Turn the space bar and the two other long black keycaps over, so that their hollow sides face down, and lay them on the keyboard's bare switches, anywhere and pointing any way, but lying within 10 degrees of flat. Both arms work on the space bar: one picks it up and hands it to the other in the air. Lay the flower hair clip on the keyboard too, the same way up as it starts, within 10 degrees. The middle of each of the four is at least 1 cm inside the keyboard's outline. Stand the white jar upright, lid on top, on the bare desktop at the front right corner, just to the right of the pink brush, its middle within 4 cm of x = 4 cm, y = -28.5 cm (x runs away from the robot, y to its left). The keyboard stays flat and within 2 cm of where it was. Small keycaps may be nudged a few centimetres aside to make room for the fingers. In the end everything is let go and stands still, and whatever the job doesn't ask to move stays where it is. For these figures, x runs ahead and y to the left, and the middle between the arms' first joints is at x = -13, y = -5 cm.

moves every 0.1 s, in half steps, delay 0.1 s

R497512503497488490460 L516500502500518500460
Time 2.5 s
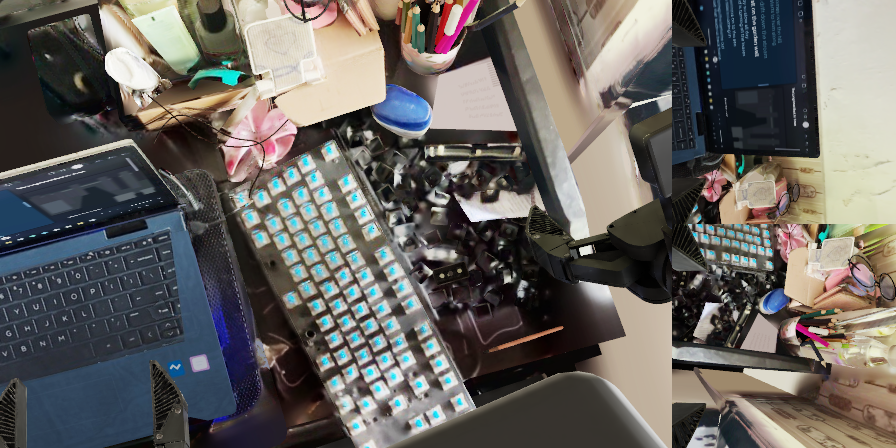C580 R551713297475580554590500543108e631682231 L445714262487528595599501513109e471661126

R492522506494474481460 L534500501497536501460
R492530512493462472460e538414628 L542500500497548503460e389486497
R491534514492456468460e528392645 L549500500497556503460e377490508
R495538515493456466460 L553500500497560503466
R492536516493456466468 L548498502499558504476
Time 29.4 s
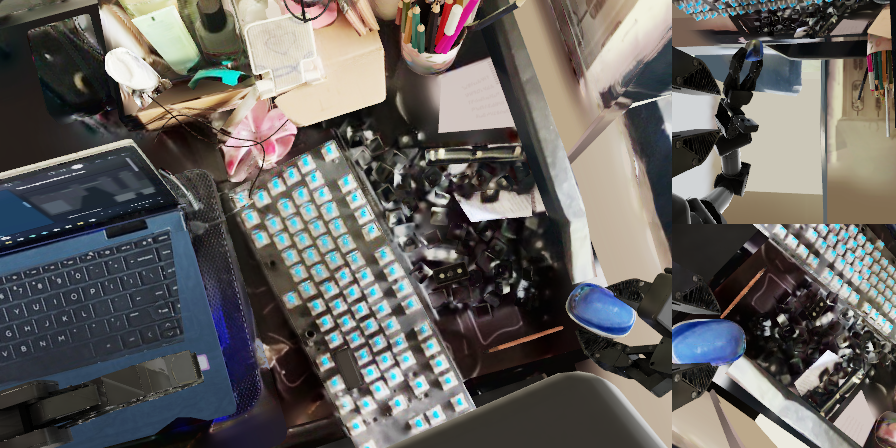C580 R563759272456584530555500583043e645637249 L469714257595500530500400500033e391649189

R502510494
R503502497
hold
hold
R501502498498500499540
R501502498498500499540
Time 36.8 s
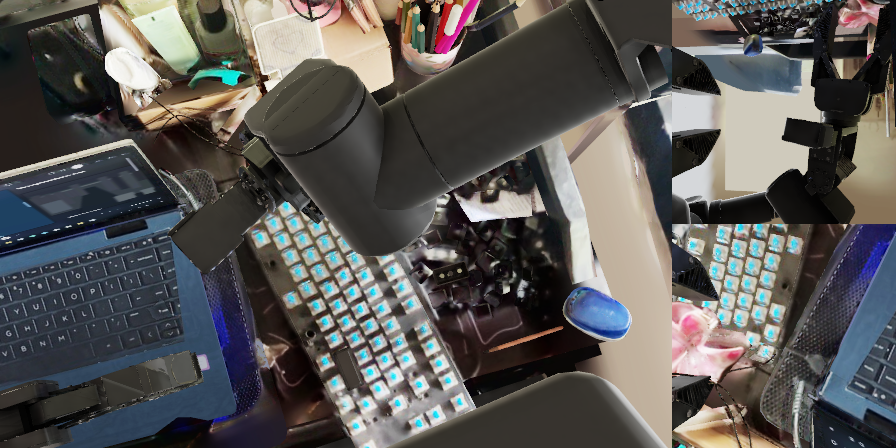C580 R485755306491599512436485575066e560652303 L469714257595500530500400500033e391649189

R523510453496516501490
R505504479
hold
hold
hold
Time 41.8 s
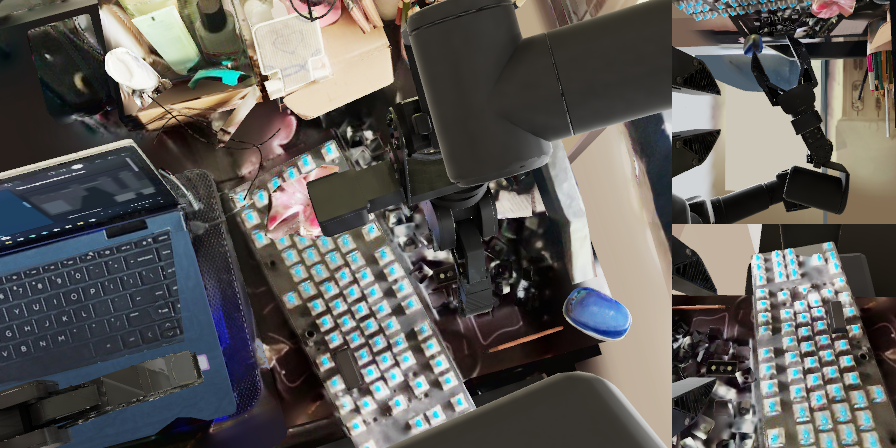C580 R527754280512590457475544586065e583652303 L469714257595500530500400500033e391649189

R499524508481502493469
R501522509484502492481
R500518506487500493490
R501520504495500496500
R503526503
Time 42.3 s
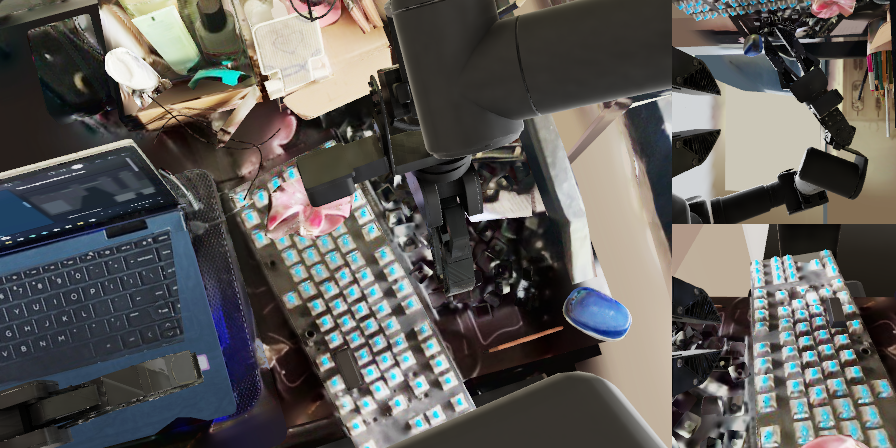C580 R526758281515582445478557579026e577653304 L469714257595500530500400500033e391649189

R504520501
R502514501
R505510493
R508506482
R511502474
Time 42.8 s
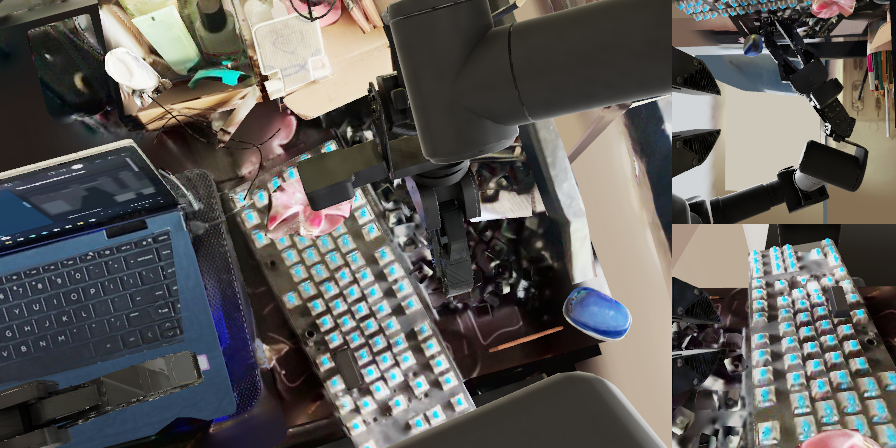C580 R527762280516582445478557579025e577655303 L469714257595500530500400500033e391649189

R509500475
R508500477
R508500477
R505500485
R502502494
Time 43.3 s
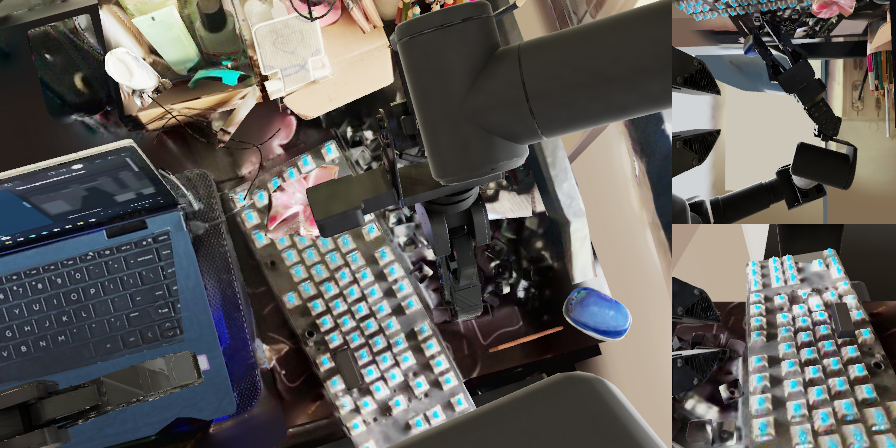C580 R529762274516582445478557579025e579656303 L469714257595500530500400500033e391649189

R503490497
R504480495
R504486489
R505496485
R505508487
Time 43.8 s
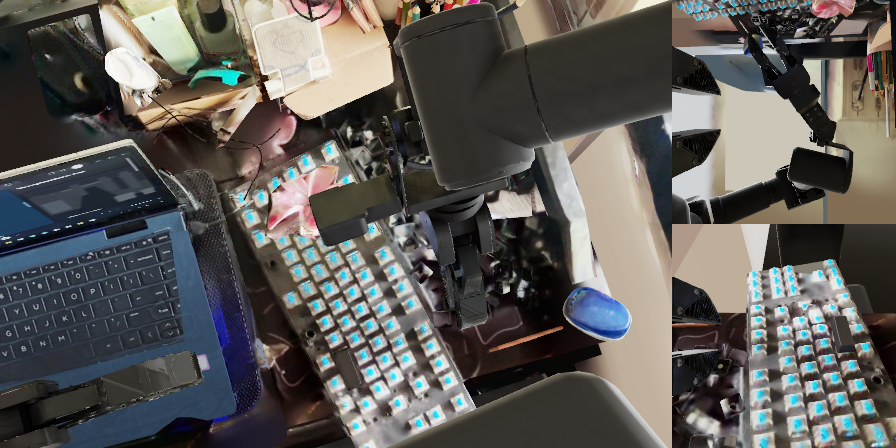C580 R530759272516582445478557579025e580656303 L469714257595500530500400500033e391649189

R505516493
R503514499
R502512501
R501508504
R499506508
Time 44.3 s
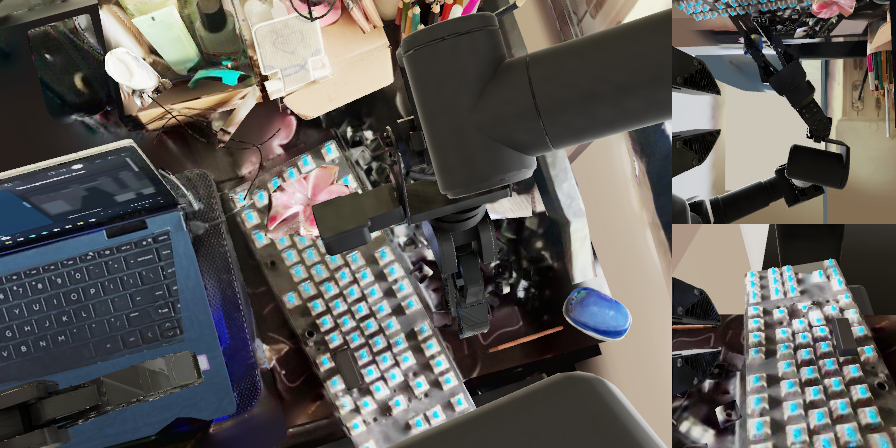C580 R530761270516582445478558579025e581657302 L469714257595500530500400500033e391649189

R495506520
R493506532
R492506542
R494506542
R498506529
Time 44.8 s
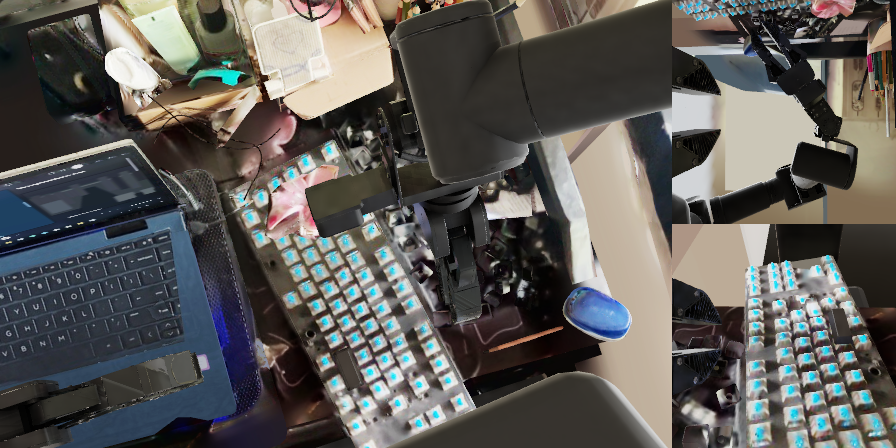C580 R528761275515581443478559578024e579656303 L469714257595500530500400500033e391649189

R500506517
R502492501508500503500
R503482497513500505500
R501484503527500507500
R497492514538500511500
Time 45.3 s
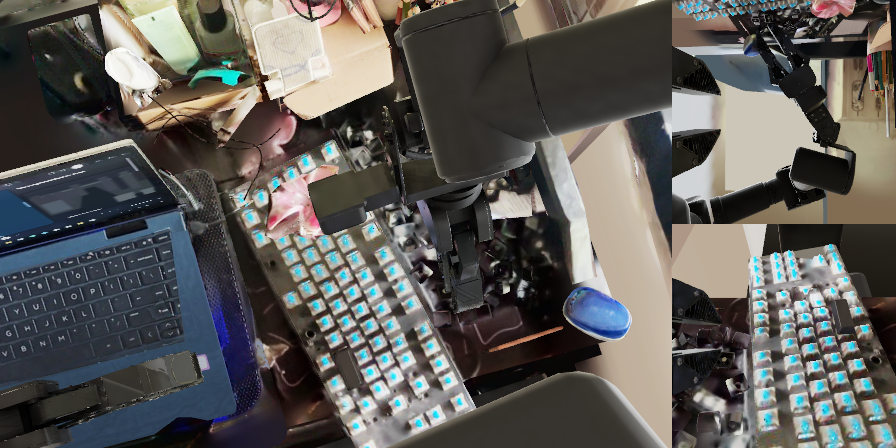C580 R529760278514587452477550584024e581656302 L469714257595500530500400500033e391649189

R498494512548498515500
R498494516555500517500
R496494505545498516500e531542477
R497496501536500513500e517534483
R501498503519500507500
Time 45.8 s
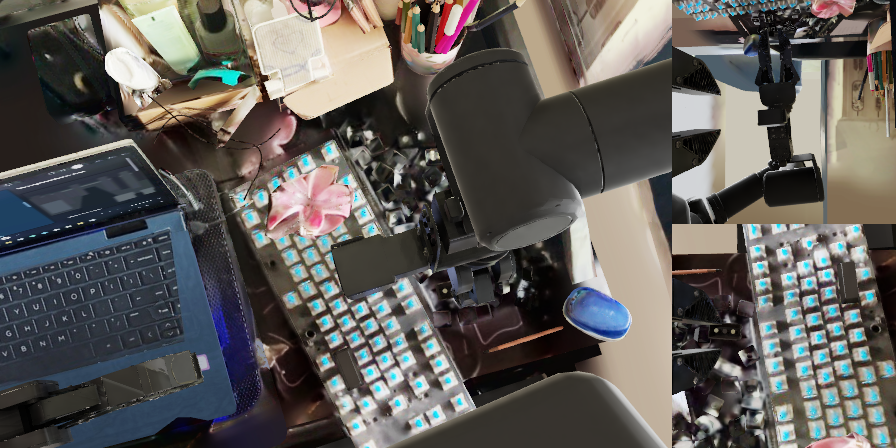C580 R528759283502600495473505596024e590663298 L469714257595500530500400500033e391649189

R502502494
hold
hold
hold
R503502484479502493500
R507502468460504488500
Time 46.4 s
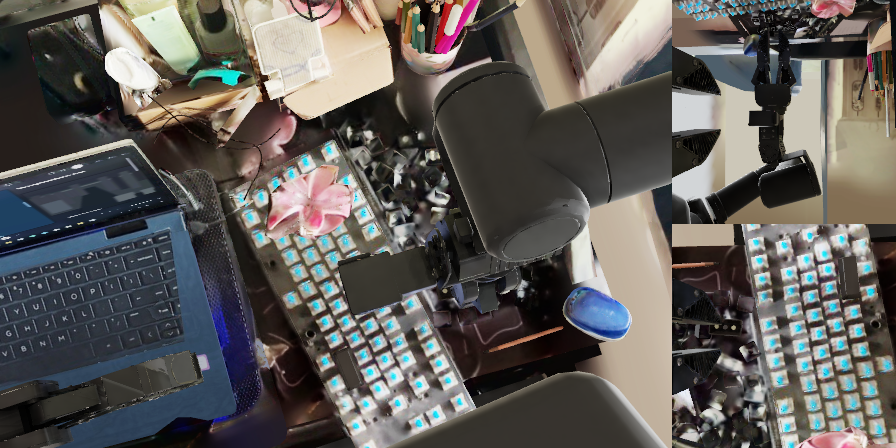C580 R528759281501600496473504596024e591664298 L469714257595500530500400500033e391649189

R505498472450506487500
R509498463440508483500e465446526
R512500472448506484500e462462518
R512502485460504486500
R506512494479504493500
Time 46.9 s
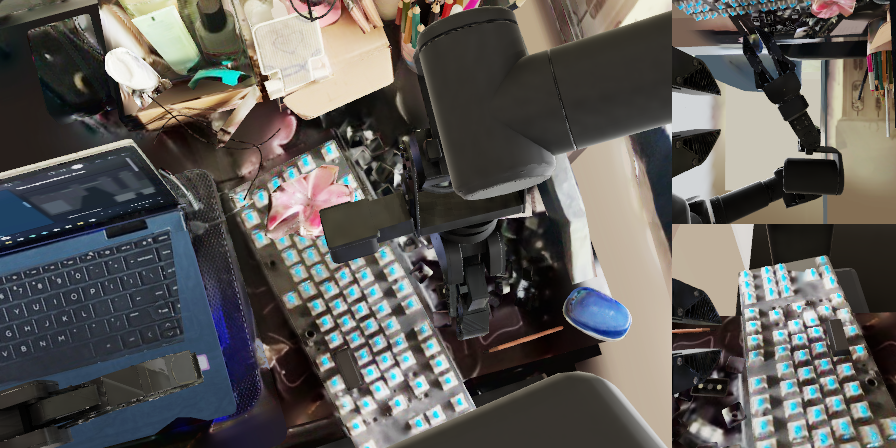C580 R530758269511585448481553583024e584655302 L469714257595500530500400500033e391649189

R502522505
R503520503
R503516499
R497508514
R495504526
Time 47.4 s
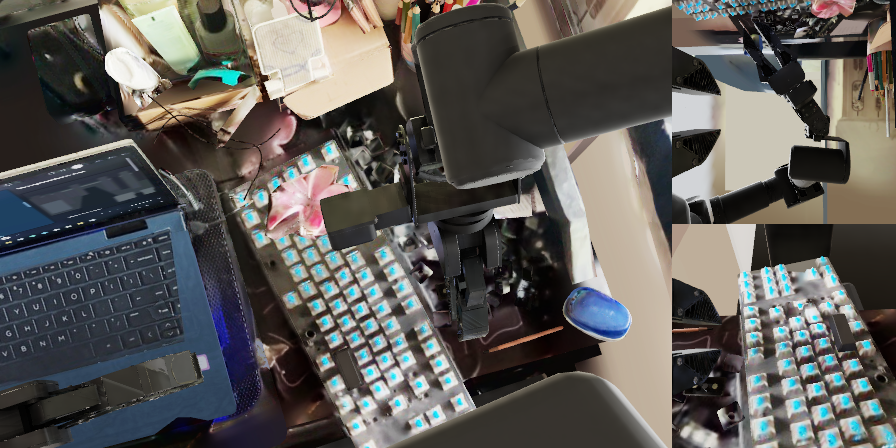C580 R530762270511582443483558580024e582656302 L469714257595500530500400500033e391649189

R497502522
R499500510
R500490500508500501500
R502480494516500502500
R498482506529498508500
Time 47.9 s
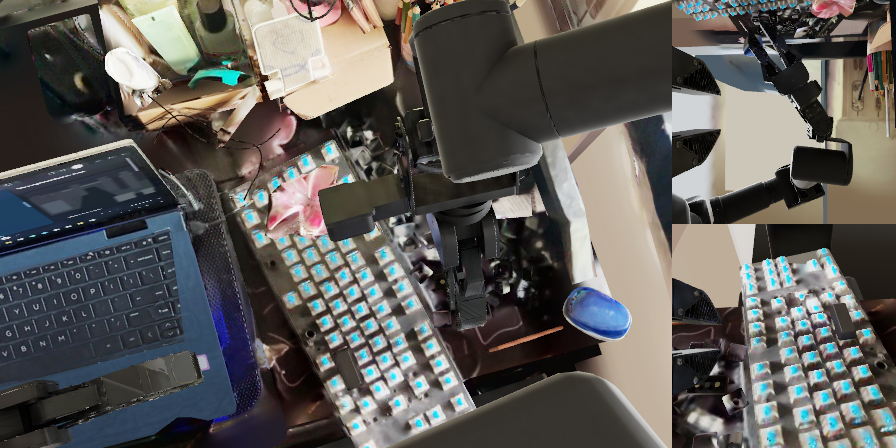C580 R530761272512584447483554582024e582656302 L469714257595500530500400500033e391649189

R495492521538498511500
R497494527547500510500
R496494530557500513500
R495494521549500513500e516516491
R497496516539500509500e505500498
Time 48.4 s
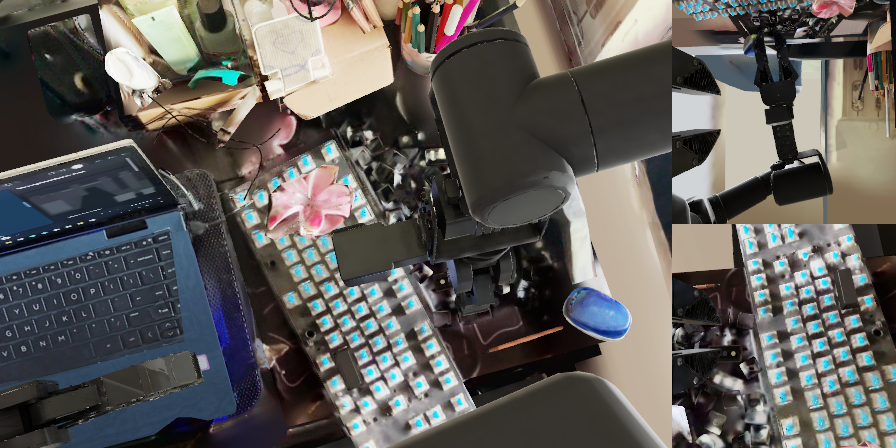C580 R529759280503599487480514597024e589659300 L469714257595500530500400500033e391649189

R502498513522498503500
hold
hold
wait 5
R494518498500498500500
R488538498500494500500
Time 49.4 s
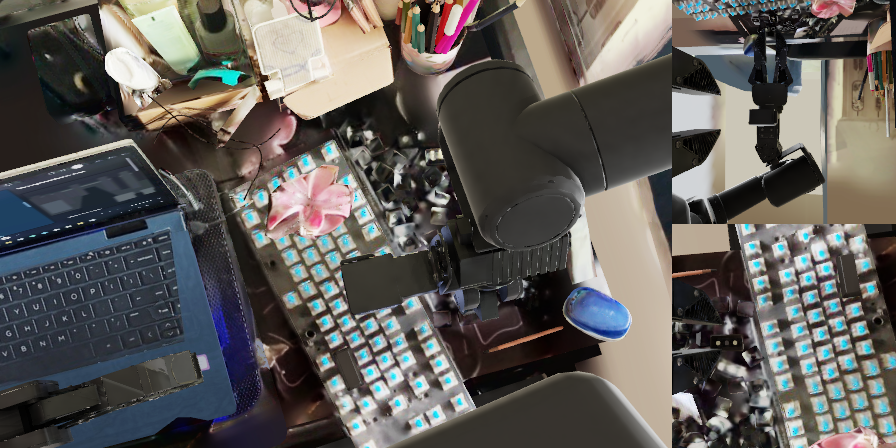C580 R528759282500600501479499598024e589659300 L469714257595500530500400500033e391649189

R494540494
R501530492e483490507
R504516495e488484509
R506504506
R502502505
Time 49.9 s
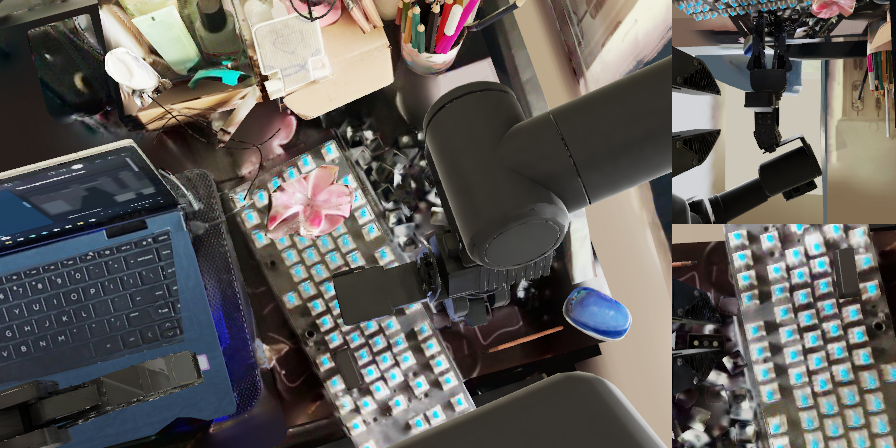C580 R527766281500600500476500597024e586660300 L469714257595500530500400500033e391649189

hold
hold
hold
R502500501498500499476 L500500500500500500522
R502500501500500500476 L500500500500500500522
R499500502500500500484 L500500500500500500516
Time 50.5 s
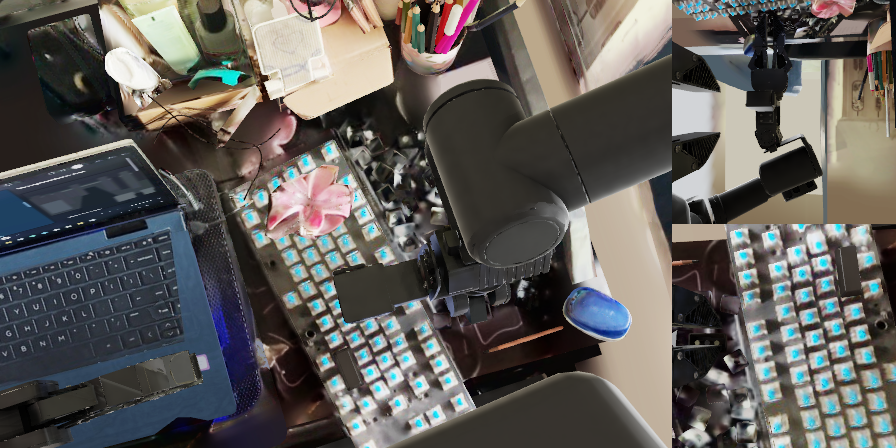C580 R527766281500600500476500597017e586660300 L469714257595500530500400500045e391649189

R501500498500500500484 L500500500500500500505
R502500501500500500484
hold
hold
hold
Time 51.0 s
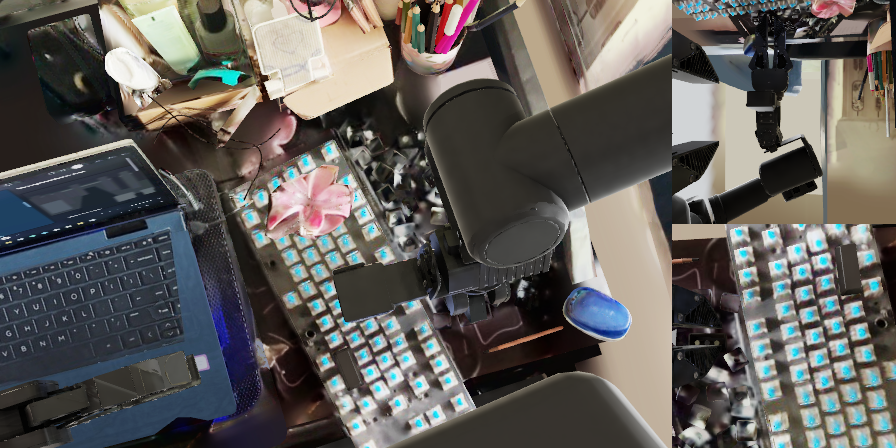C580 R527766281500600500476500597017e586659301 L469714257595500530500400500055e391649189

R498472499
R494444498
R490412505501500504490
R495392507500500506490e518424515
R490400509496498528490e586430490
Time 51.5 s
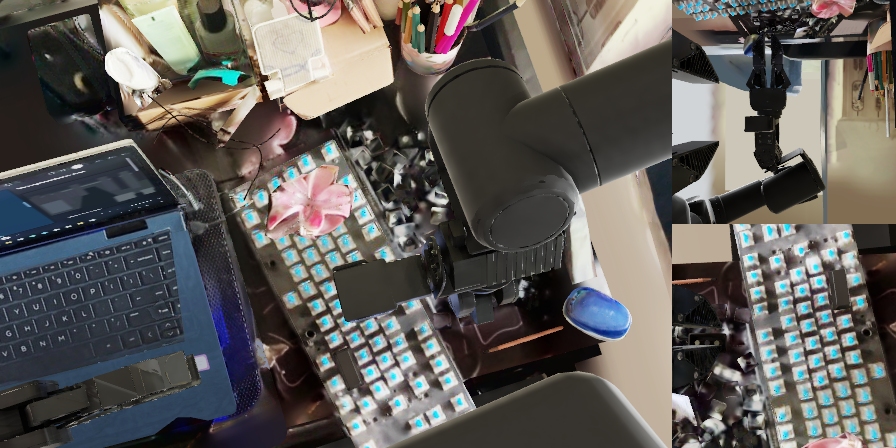C580 R527753279500600498476502597017e590654300 L469714257595500530500400500055e391649189

R483414511492498546490
R492432497486500552490
R489442496487498555490
R498452489484500552490
R498456489482500551490
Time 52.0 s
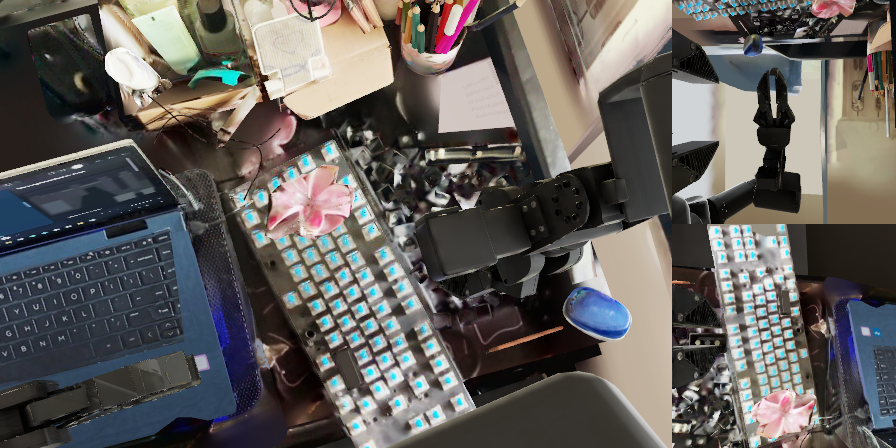C580 R522734281457590488473500596017e622642286 L469714257595500530500400500055e391650189

R500458489482500551490 L533502516
R498460495482502551490 L563504533
R499464497483502549490 L593500543
R499464497483502549490 L606502550
R501472498485500542490 L596498542
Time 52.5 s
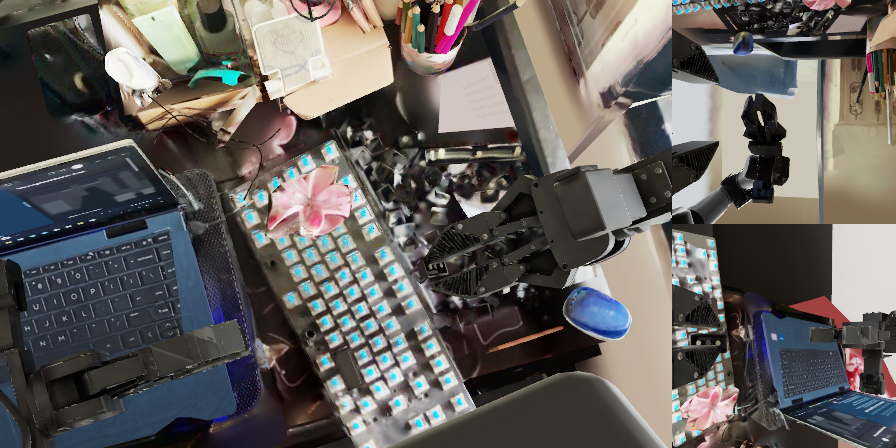C580 R518719278420555475470499595017e639641265 L482715265595501531501400501055e392654195

R501482496487500531490 L577498533
R499496497493500514490 L540498518
R503506499 L516496503e504514499
Le503508492
hold
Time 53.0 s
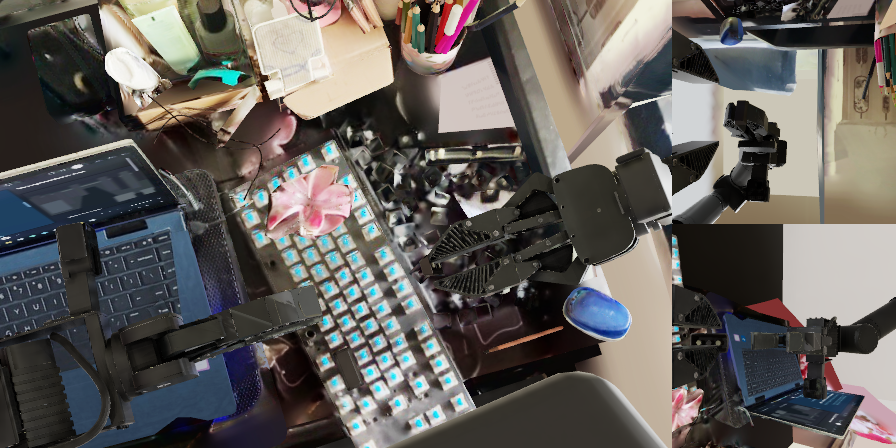C580 R517715278412538472470500595017e638644265 L495715270595500530500400500055e394660203

hold
hold
R483502494494500517490 L517500506
R463500489489500532490 L536500513
R455510478484500539490 L544496513
R449510476482500545490 L541496510
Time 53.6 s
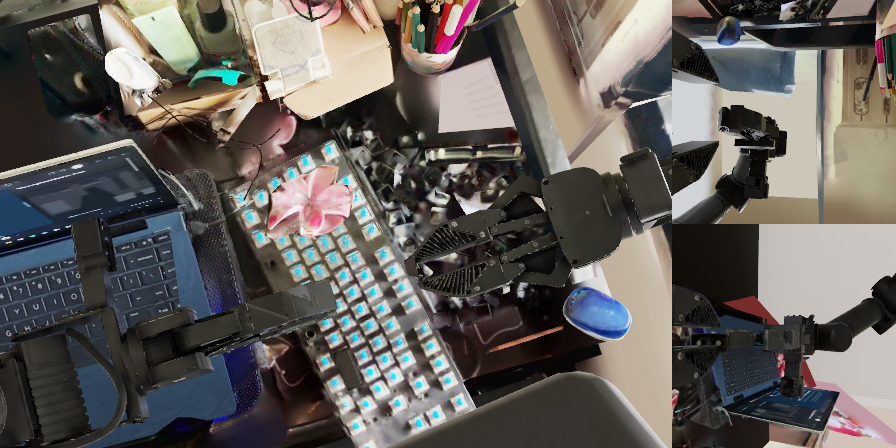C580 R512714277407521471470499595017e634649271 L499715272595501530501400500055e395661204

R454516475487498531490 L533498507
R457516477493498514490 L529496508
R476504490496500505490 L517496506
R492500497 L508496501
hold
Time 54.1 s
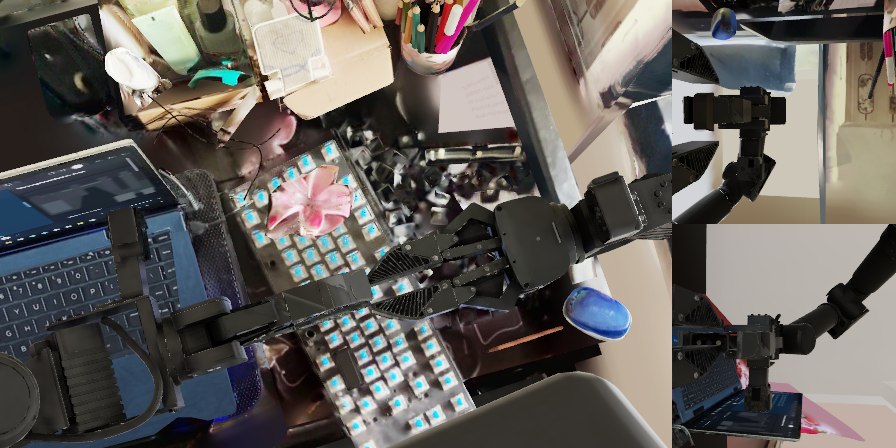C580 R503715273405500470470500595017e622663280 L505715274595500530500400500055e396664207

hold
hold
L502498501500500500460
L500498500500500500460
L500498500500500500460
L500498500500500500466
